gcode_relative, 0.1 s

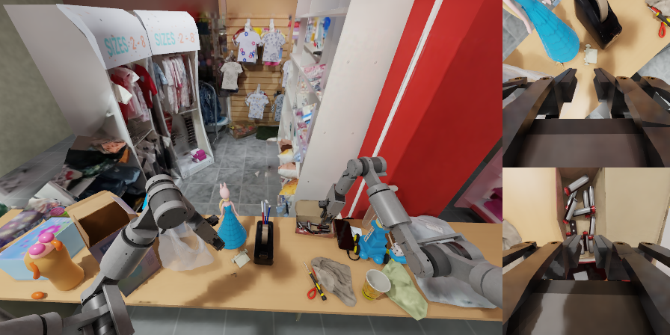R 716 -330 86, 21 3 -98, 96 -21 20, 19. L 522 116 196, 25 -23 -94, -71 -71 -1, 26. Base. Camera 101 1 814, 81 0 -58, 0 -100 0

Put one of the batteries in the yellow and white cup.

T1 G91 G1 X2.0 Y-3.7 Z-5.8 A-1.1 B0.2 C1.7 S17.5
T2 G91 G1 X0.0 Y0.0 Z0.0 A0.0 B0.0 C0.0 S28.3
